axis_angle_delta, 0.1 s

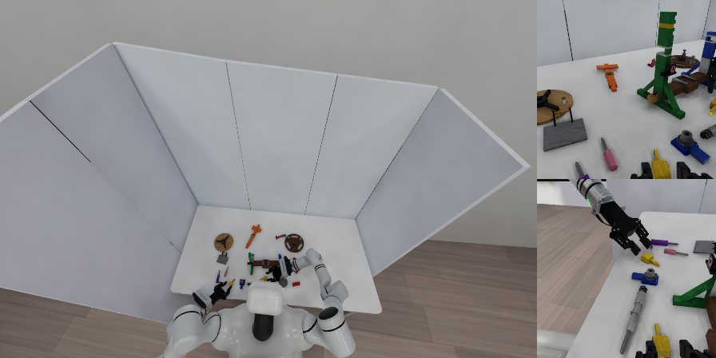R 272 -13 35, -14 75 -64, 98 18 -1, 32. L 217 227 32, 70 -52 -49, -60 -80 0, 33. Camera -51 -41 1334, 63 2 -77, 2 -100 -2

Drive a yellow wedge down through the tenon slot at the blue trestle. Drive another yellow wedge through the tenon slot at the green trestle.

right position: -0.3 1.1 -0.7; rotation: -0.21 0.04 0.98 0.3; gripper: 3.2
left position: 0.8 -0.8 -0.7; rotation: 0.48 0.42 -0.77 0.3; gripper: 3.4
